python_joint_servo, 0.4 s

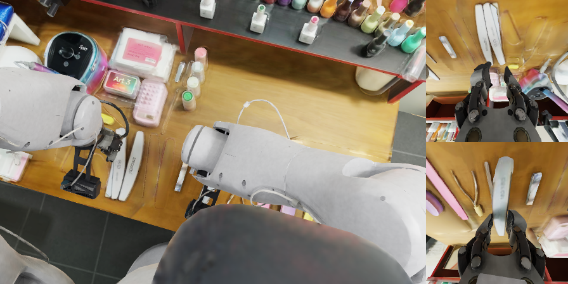R joints 36 -110 -47 -89 -58 -43 -4, 304 82 68, 1 0 -100, 7 100 0, 29. L joints 113 70 -80 -127 110 -3 19, 279 330 126, 0 0 -100, -3 100 0, 25. Camera 169 43 931, 23 8 -97, 31 -95 0
right.servo_j([0.624, -1.919, -0.815, -1.549, -1.005, -0.756, -0.073])
right.gripper.move(0.029)
left.servo_j([1.968, 1.228, -1.395, -2.223, 1.926, -0.045, 0.334])
left.gripper.move(0.025)

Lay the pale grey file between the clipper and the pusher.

right.servo_j([0.535, -1.979, -0.770, -1.490, -1.084, -0.794, -0.067])
right.gripper.move(0.000)
